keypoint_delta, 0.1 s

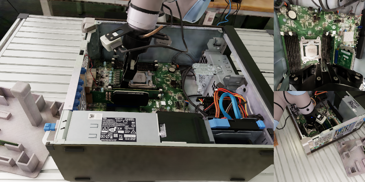R -1 448 448, -20 95 -23, 2 -23 -97, 15. Camera 492, 6 73 68, 100 -8 0

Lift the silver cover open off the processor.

R500502500500498496500500504
